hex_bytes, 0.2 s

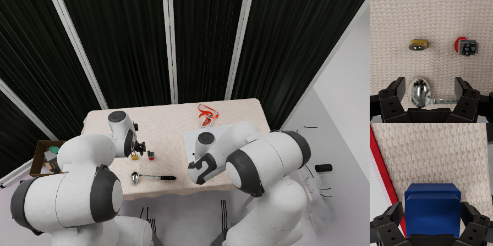R 89 1127 463, 0 100 0, -9 0 -100, 72. L -257 1018 498, 1 100 0, 99 -1 12, 62. Camera 1156, 0 83 56, 100 0 0

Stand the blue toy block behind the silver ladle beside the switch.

800800800800800800A2D7AF7847D580080080046A
